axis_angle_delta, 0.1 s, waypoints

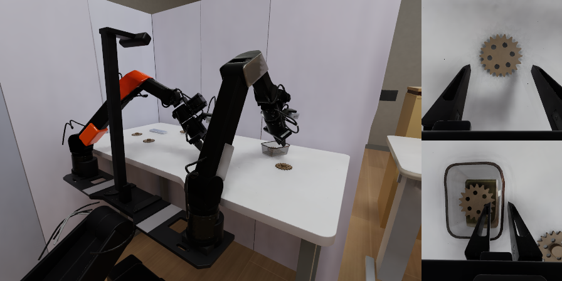R 460 -377 56, 56 -13 -82, -46 -87 -18, 21. L 242 -172 42, 23 -53 -82, -92 -40 0, 74. Camera -358 -608 306, 78 56 -28, 58 -81 0

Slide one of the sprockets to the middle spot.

right position: 0.2 0.0 1.4; rotation: -0.08 -0.18 0.98 5.0; gripper: 2.6
left rotation: -0.08 0.41 -0.91 0.3; gripper: 7.3
